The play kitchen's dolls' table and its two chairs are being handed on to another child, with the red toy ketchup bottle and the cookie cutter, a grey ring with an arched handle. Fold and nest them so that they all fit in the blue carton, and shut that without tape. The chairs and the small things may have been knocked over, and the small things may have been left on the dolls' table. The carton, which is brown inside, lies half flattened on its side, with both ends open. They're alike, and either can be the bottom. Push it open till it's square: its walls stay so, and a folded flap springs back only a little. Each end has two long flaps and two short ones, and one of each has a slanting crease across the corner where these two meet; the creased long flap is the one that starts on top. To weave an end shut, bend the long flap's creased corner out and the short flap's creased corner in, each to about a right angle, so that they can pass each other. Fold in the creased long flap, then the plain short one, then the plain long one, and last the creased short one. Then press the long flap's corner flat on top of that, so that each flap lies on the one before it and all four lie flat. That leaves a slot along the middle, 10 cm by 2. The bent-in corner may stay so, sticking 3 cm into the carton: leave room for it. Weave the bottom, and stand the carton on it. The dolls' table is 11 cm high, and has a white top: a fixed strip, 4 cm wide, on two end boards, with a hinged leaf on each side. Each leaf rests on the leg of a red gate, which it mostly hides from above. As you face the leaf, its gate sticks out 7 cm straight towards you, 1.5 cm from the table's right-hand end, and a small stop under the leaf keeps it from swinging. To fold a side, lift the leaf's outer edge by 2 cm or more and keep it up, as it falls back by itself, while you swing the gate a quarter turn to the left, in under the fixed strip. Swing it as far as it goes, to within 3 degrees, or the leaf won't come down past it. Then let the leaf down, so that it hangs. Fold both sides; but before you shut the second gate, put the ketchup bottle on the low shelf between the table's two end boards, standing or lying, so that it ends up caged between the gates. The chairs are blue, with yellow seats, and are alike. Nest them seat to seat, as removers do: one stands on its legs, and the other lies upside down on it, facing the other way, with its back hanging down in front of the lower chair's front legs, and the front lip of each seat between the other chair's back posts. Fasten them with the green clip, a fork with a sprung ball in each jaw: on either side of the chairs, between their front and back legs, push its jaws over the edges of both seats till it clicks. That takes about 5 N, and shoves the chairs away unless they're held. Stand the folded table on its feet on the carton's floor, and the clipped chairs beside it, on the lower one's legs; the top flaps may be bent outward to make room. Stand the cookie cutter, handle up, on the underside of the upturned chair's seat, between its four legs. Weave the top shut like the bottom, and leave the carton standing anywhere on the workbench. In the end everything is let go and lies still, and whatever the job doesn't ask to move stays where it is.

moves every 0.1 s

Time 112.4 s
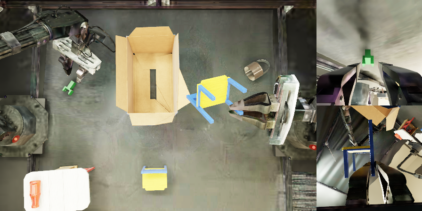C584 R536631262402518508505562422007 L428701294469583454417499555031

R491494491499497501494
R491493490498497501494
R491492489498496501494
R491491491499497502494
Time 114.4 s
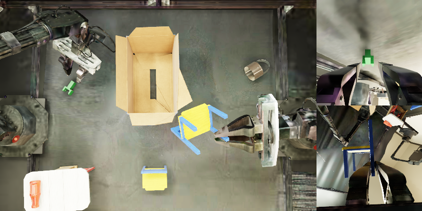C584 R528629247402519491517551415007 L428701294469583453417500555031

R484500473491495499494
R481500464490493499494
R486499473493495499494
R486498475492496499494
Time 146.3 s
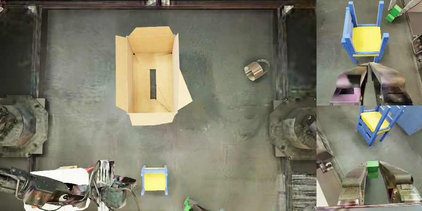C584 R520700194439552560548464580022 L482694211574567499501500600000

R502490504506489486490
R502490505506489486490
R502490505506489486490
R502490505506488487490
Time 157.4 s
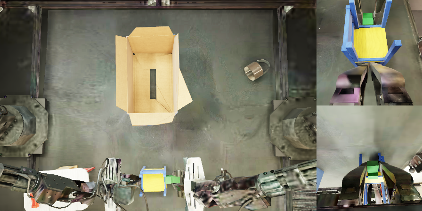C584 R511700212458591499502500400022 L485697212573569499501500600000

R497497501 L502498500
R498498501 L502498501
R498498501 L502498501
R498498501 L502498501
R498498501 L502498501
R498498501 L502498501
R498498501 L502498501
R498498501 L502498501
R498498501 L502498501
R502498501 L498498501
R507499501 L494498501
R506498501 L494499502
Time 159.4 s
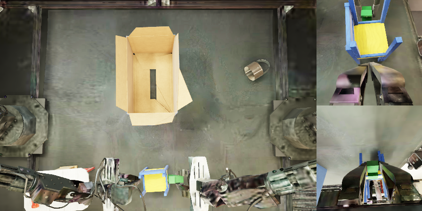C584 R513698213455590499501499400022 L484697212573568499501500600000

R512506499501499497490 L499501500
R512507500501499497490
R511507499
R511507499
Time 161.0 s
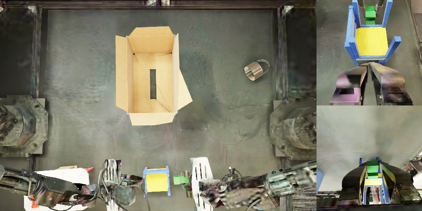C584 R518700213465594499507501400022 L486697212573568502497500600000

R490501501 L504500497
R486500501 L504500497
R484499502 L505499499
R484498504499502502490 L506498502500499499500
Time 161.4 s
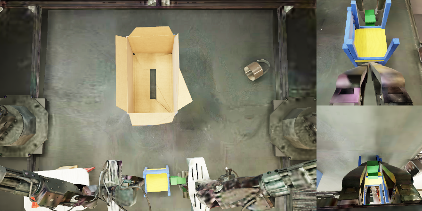C584 R515700212465594498507501400022 L487696212573568502497500600000

R484497504499502502490 L506498505
R484497503499502503490 L506498506501498499500
R484496503499502503490 L507497509
R482495504499502503490 L508497509500497499500
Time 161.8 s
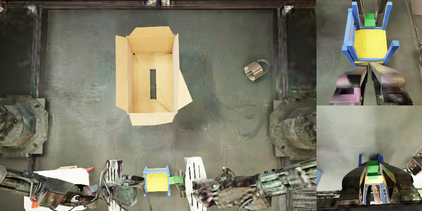C584 R513699213464593498506500400022 L488696212574567503496500600000

R480493504498502504490 L510496511501497499500
R481494506498502504490 L510496511501497498500
R483494504499501504490 L509496510501497498500
R483493503499501504490 L508497510
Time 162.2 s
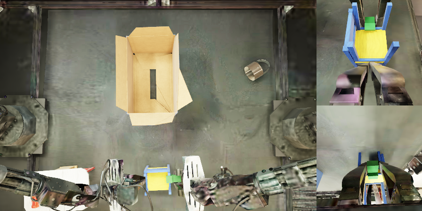C584 R512700213464593498505500400022 L488696213574567504495500600000

R483492502499501505490 L508496510
R483491502499501505490 L508497510
R487493501499501503490 L506498507500499499500
R490495500 L504499504
R491496500500501502490 L503500501500500500500
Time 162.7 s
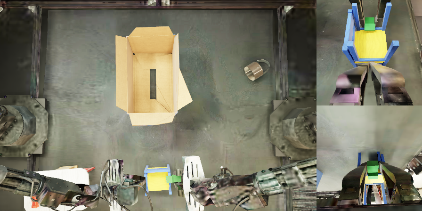C584 R512700213465594498506500400022 L488696212574567503495500600000

R493497500500500501490 L501501500
R495498498500500500490 L500501498500501501500
R498500498 L498502496
R499501498501500499490 L498502495500502501500
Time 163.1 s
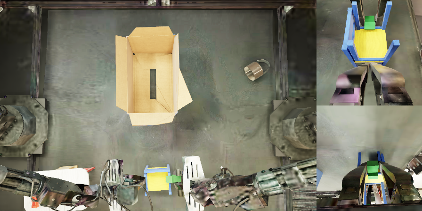C584 R512700213465594498506500400022 L488696212574568503495501600000

R499501498 L499501496
R498501498 L499501497
R496499499
R496500499
R496500499
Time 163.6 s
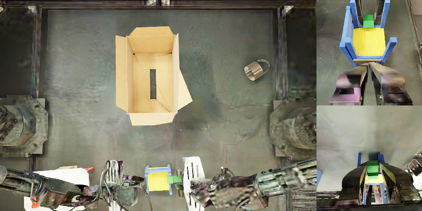C584 R512700213466594499506501400022 L488696212573568503496501600000

R496500499
R497500499
hold
hold
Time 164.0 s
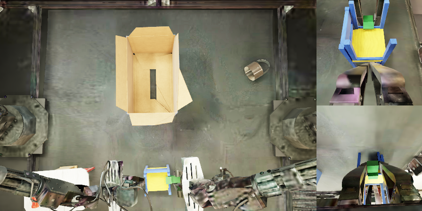C584 R512700213466594499506501400022 L488697211573568502497500600000

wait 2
R500499500499501500519 L489490500
R500499500499500500519 L478480499
R500499501500500500515 L477479499
L476477505500501501500
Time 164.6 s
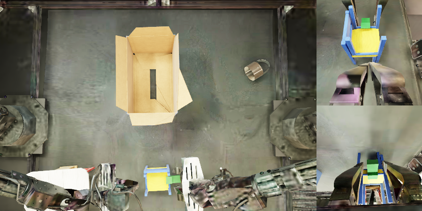C584 R512700213466594499506501400039 L482691210573568501498500600000

L476473512500501503500
L477470515500501504500
R509487501 L474463519499502507500
R518474501 L471456524499502509500
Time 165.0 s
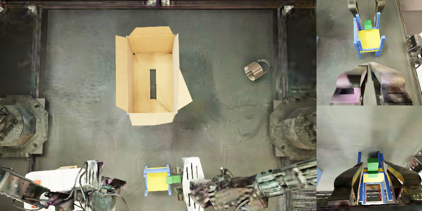C584 R512697213465594499506501400039 L474678214570572499505497600000

R518474501498505500500 L473457524498501509500
R515483500496509499500 L478462520497500508500
R511490500495512499500 L482464516497501506500
R508495500497508499500 L488474511497500504500
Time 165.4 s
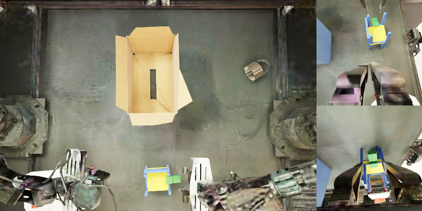C584 R515690213465593498495496400039 L466665221563578497508497600000

R506496500497508499500 L487476513498500504500
R505497500496511499500 L483475516499502505500
R504495499495513499500 L479471520499502506500
R503495499497509499500 L486479515499501504500
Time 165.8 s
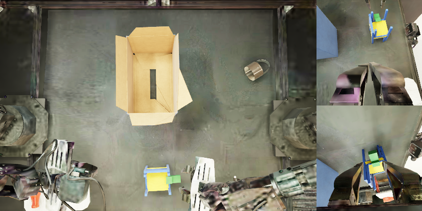C584 R516689214466594499481492402039 L460656227558582495511498599000

R501494498497508500500 L483484516499501504500
R500493498495511500500 L478486520499502505500
R499492498494513500500 L474484525499502506500
R499493498496509500500 L482489519499500504500
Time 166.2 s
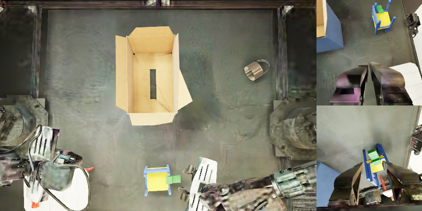C584 R516688214466594499469488406039 L452652234552585493515498599000

R499493499496509501500 L481493518499501504500
R499492500495511501500 L477495521500502505500
R498491500495513500500 L472496527500502506500
R498493500496510500500 L479499519500501505500
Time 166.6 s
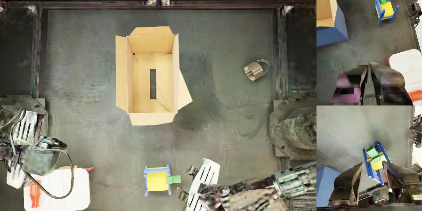C584 R516686214466594499457484411039 L443648241548587492519498598000

R498492500495513500500 L490502509499499503500
R498491501493517500500 L497505501
R497489502492521500500 L500506500
R497488502492522500500 L500506500
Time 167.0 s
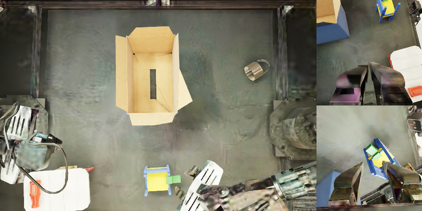C584 R516684214467594499439478424039 L442648242548588492519499598000

R497488502492521500500 L500506501
R496487501491521500500 L500506501
R496487502491522500500 L501506501
R497488502491522500500 L501503500
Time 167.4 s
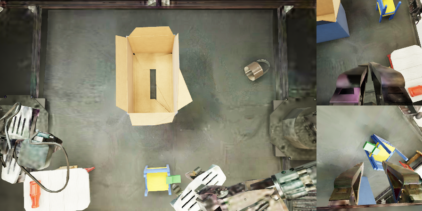C584 R515681215468595499421472445039 L441649243547588492518499598000

R496488501492522500500 L501503500
R496488501492522500500
R496489501492522500500
R496491502492522500500
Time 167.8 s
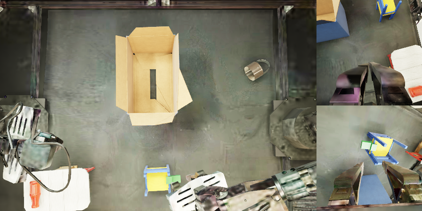C584 R514677215468595499409469472039 L442649243546588492518499598000

R496492502492522499500
R496493501492522499500
R496494501493522498500
R496496501493522498500
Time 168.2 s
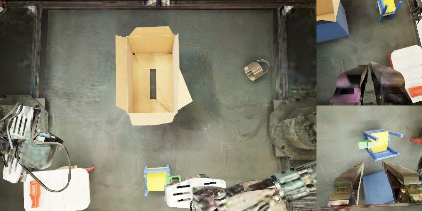C584 R513675216469595499405469500039 L442649243546588492518499598000

R496497501493522498500
R496498502493522498500
R496499502493522498500
R496499502493522498500
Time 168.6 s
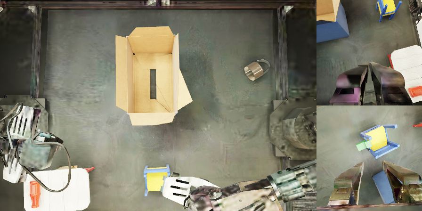C584 R512674216471596500408472528039 L442649243546588492518499598000

R496499502494522497500
R495499501494522497500
R495500501494522497500
R495501502494523498500
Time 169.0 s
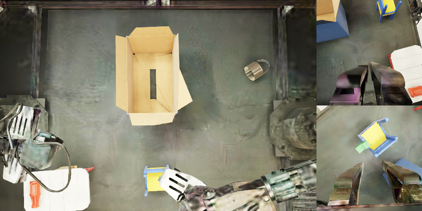C584 R510674217475597501419478554039 L442649243546588492518500598000

R495502502494523498500
R495502502494522497500
R494502502494522497500
R495502502495522497500
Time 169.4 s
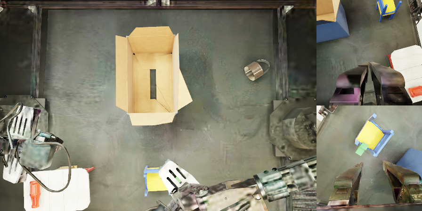C584 R509674218478598501437485576039 L442649243546588492518500598000

R495503502495522497500
R495504502495522497500
R495505501495522497500
R494505502495522497500
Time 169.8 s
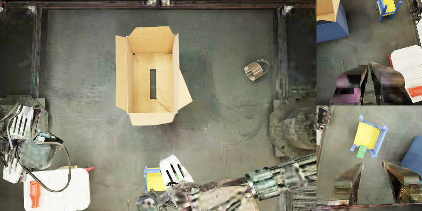C584 R508676218483598501460492591039 L442649243546588492518500598000

R494505502496522497500
R494505502496523496500
R496503501497514497500
R497501501498506499500
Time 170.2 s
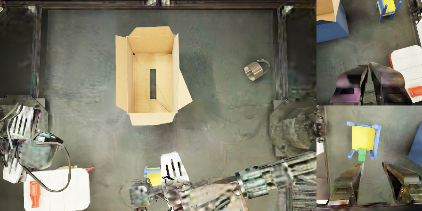C584 R507678219487599501480496598039 L442649243546588492518500598000

R498500500
R498499500
R498499500
R498499500
R498499501
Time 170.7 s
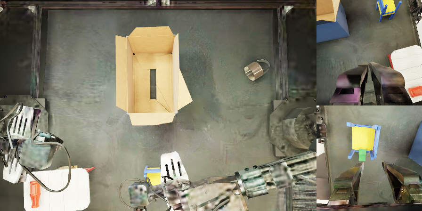C584 R507678219487599501481497598039 L442649243546588492518500598000

hold
R498502501499508499500
R497505501498515498500
R498505501498513498500
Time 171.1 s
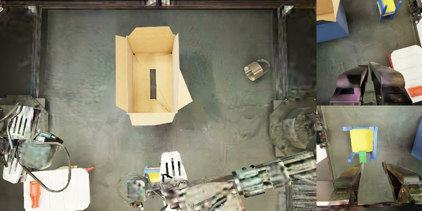C584 R506679219488599501492499600039 L442649243546588492518500598000

R499502501499506499500
hold
hold
hold
R499513502500499500500
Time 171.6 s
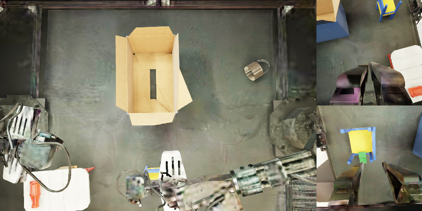C584 R505679219488599500496499600039 L442649243546588492518500598000

R497525503499498500500
R498533503
R500534503
R502523502
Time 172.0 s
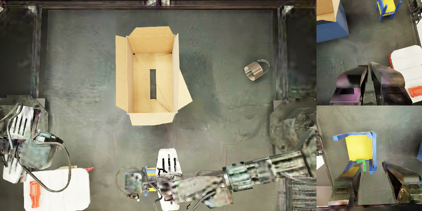C584 R503688220488599499495500600039 L442649243546588492518500598000

R504513501
R504506501
R504505501
R504505501
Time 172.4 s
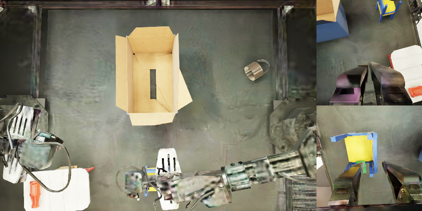C584 R503689220488599499495500600039 L442649243546588492518500598000

R504505501
R503503501500499499461
R502502500500499500461
R501501501500500500476
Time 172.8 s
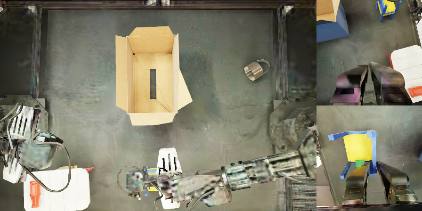C584 R504690220488599499494500600013 L442649243546588492518500598000

R501501500500500500488
R500500500500500500488
R501501500500500500488
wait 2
R500484500
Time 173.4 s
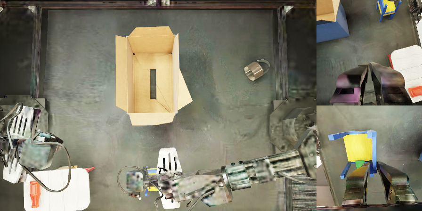C584 R504690220489599499494500600013 L442649243546588492518500598000

R501467500
R498447505
R494431509499500503490
R493424515499501505490
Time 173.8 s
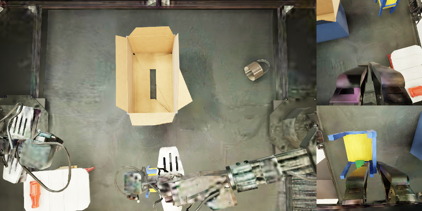C584 R505677222492600500494499600013 L442649243546588492518500598000

R495423518499501505490
R495422518500501505490
R496423518500501504490
R497425520500501504490
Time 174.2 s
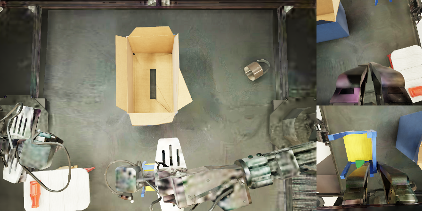C584 R504653229490600500495499600013 L442649243546588492518500598000

R498426522499501504490
R498437533499501503490
R498448543
R498466547500502503490
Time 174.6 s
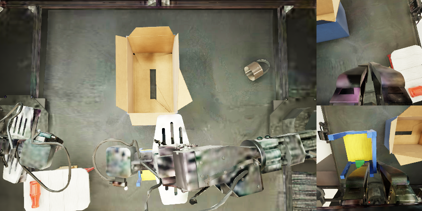C584 R503634241489599500495500600013 L442649243546588492518500598000

R498479545500502503490
R498486542
R498489526
R499492526
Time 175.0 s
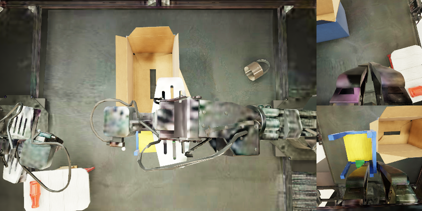C584 R503631255488599500497499600013 L442649243546588492518500598000

R498493531
R498494540
R499494531
R499496530
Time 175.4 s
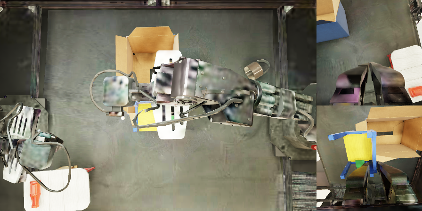C584 R502631266488599500497500600013 L442649243546588492518500598000

R497496530
R497497537501500503490
R498496530501502502490
R496506520
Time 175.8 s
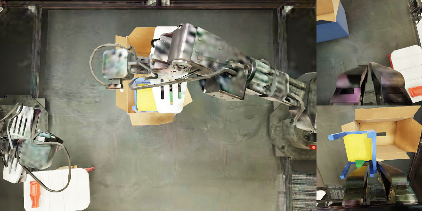C584 R502632277488599501498499600013 L442649243546588492518500598000

R493515511
R493518509500499500490
R497508506
R498507505
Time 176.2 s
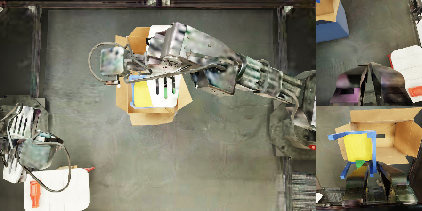C584 R499638280488599501497499600013 L442649243546588492518500598000

R496511503
R496510501
R497507501499500500490
R498505501
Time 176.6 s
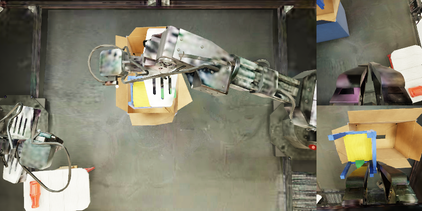C584 R498642280489599500497500600013 L442649243546588492518500598000

R498505501
R498505500
R498506501
R498504501
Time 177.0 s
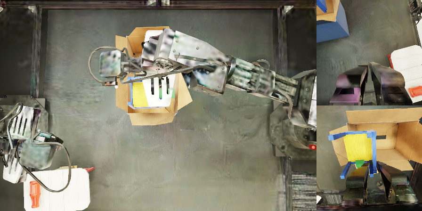C584 R498646280489599500497500600013 L442649243546588492518500598000

hold
R500497500
R500496500
R500496500
R500496500
R500496500
R500496500
R500496500
R500497500
R500497500
R500496501
R500498500
R499498500
R500498499
hold
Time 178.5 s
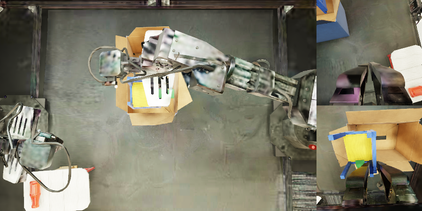C584 R497646281489599499497500600013 L442649243546588492518500598000

hold
hold
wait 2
R499513501501501499490
R497526501
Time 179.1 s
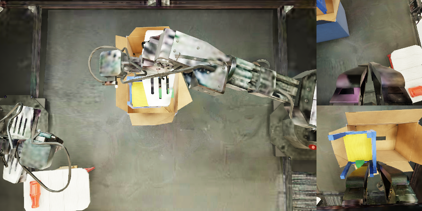C584 R497647281488599500497500600013 L442649243546588492518500598000

R498539501
R500544499
R501531498
R501530498
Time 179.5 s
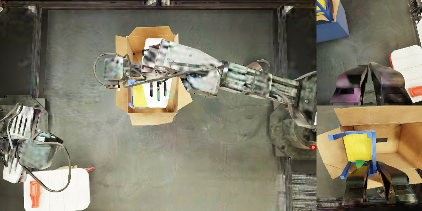C584 R496659281488599501498499600013 L442649243546588492518500598000

R501536498
R501529498
R501531498
R502536498
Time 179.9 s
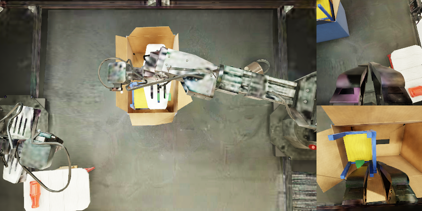C584 R496669282488599501498499600013 L442649243546588492518500598000

R502530497
R502529497
R502529497
R502530497
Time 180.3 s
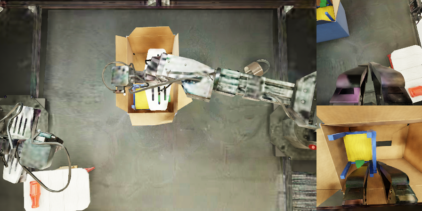C584 R496676282487599501499499600013 L442649243546588492518500598000

R502527497499500497490
R502525497499500497490
R503525497499500497490
R502523497499500497490
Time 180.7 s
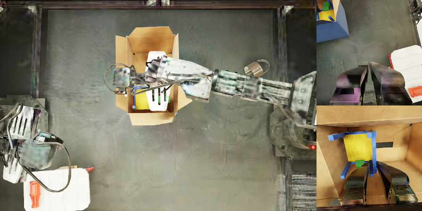C584 R496681282487599501499499600013 L442649243546588492518500598000

R503520496499500496490
R503519496499500496490
R503520496499500497490
R503521496499499497490
